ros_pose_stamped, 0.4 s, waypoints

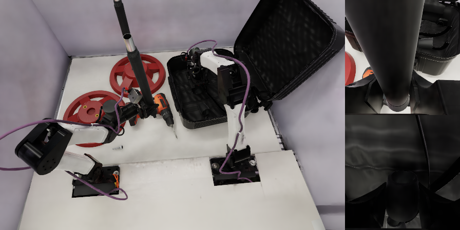R 418 -199 35, 18 4 -98, 24 -97 0, 46. L 266 28 171, 52 -86 2, -86 -52 0, 35. Camera -200 -33 870, 49 -2 -87, -7 -100 -2
right_pose: {position: {x: 0.4183, y: -0.1986, z: 0.0351}, orientation: {x: -0.988, y: -0.121, z: -0.092, w: 0.010}}
right_gripper: {position: 0.0456}
left_pose: {position: {x: 0.2656, y: 0.0282, z: 0.1708}, orientation: {x: 0.611, y: -0.344, z: 0.620, w: 0.352}}
left_gripper: {position: 0.0349}

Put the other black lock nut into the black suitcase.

right_pose: {position: {x: 0.4182, y: -0.1986, z: 0.0352}, orientation: {x: -0.988, y: -0.121, z: -0.091, w: 0.010}}
right_gripper: {position: 0.0573}
left_pose: {position: {x: 0.2633, y: 0.0281, z: 0.1704}, orientation: {x: 0.615, y: -0.340, z: 0.626, w: 0.339}}
left_gripper: {position: 0.0000}
